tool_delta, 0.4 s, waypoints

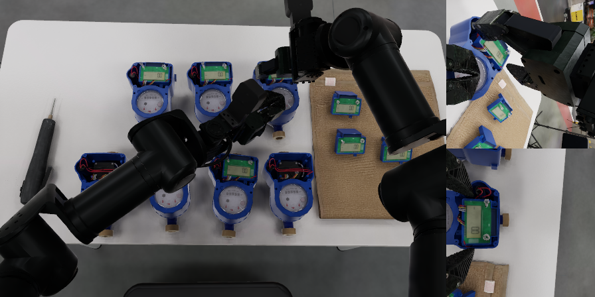R 169 838 465, -3 95 31, 100 0 9, 78. L 159 830 398, 66 46 59, 67 0 -75, 0. Camera 943, 3 95 32, 100 -3 0

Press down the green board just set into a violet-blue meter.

R508499484500501500493 L494500500500499500500
